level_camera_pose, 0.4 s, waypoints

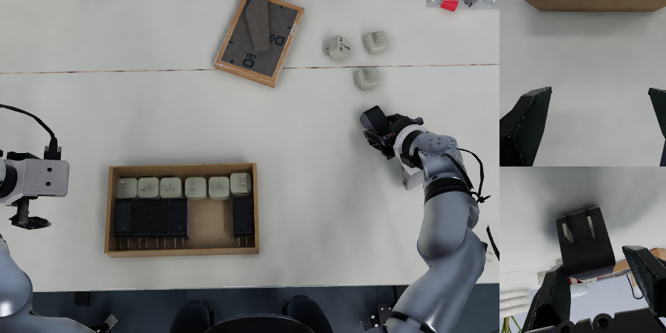R 230 884 369, -35 71 61, -87 0 -50, 47. L -312 804 214, 26 97 1, 3 0 -100, 72. Camera 917, 0 95 31, 100 0 0
R557721342465571561413500450047 L422701303526597501503500400072

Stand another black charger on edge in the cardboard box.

R558721343465571562413501451046 L422701303525597501503500400072
